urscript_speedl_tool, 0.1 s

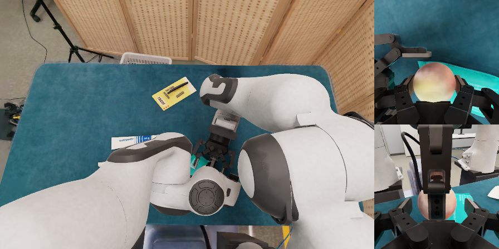R 76 761 122, -34 32 -89, -93 1 36, 85. L 73 759 109, 10 96 27, -34 29 -89, 60. Camera 866, 0 93 36, 100 0 0

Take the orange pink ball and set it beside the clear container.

speedl(in_tool([0.001, -0.005, 0.013, 0.00, 0.00, 0.00]), a=5) # right
rq_move(13) # right
speedl(in_tool([0.000, 0.000, 0.000, 0.00, 0.00, 0.00]), a=5) # left
rq_move(193) # left
